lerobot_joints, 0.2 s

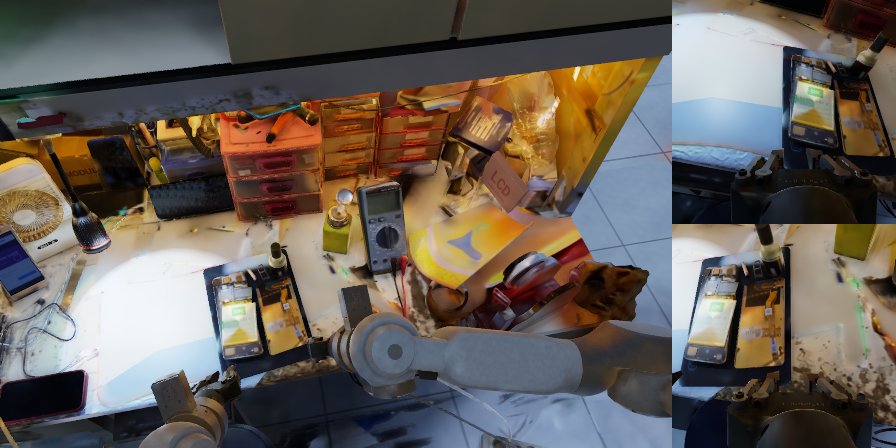R joints -31 76 -39 96 104 -17 76, 463 82 39, 44 18 -88, -4 -98 -21, 29. L joints 69 -29 0 -110 -88 25 -31, 471 258 38, 61 -19 -77, -4 -98 21, 28. Camera 141 164 923, 53 -19 -83, -34 -94 0
{"right_j1.pos": -30.7, "right_j2.pos": 76.5, "right_j3.pos": -39.0, "right_j4.pos": 95.7, "right_j5.pos": 103.8, "right_j6.pos": -16.8, "right_j7.pos": 76.4, "right_grip.pos": 29, "left_j1.pos": 69.2, "left_j2.pos": -29.2, "left_j3.pos": -0.5, "left_j4.pos": -110.5, "left_j5.pos": -87.7, "left_j6.pos": 25.2, "left_j7.pos": -31.5, "left_grip.pos": 28}

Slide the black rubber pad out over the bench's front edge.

{"right_j1.pos": -30.4, "right_j2.pos": 76.8, "right_j3.pos": -39.2, "right_j4.pos": 95.1, "right_j5.pos": 104.0, "right_j6.pos": -16.6, "right_j7.pos": 76.5, "right_grip.pos": 28, "left_j1.pos": 68.0, "left_j2.pos": -28.3, "left_j3.pos": 1.2, "left_j4.pos": -110.3, "left_j5.pos": -88.1, "left_j6.pos": 24.3, "left_j7.pos": -31.5, "left_grip.pos": 27}
